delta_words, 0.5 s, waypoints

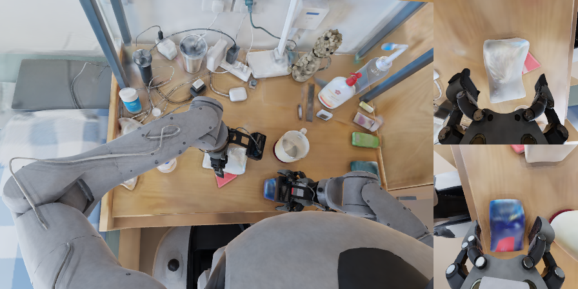R 292 815 66, -56 83 9, 16 -1 99, 106. L 126 781 166, 37 93 -8, -23 1 -97, 120. Camera 834, 12 96 24, 99 -12 0

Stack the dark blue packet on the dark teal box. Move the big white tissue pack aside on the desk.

R right 1 down 1 tipaway 0 close 54 L right 2 down 8 near 2 tipaway 0 close 53
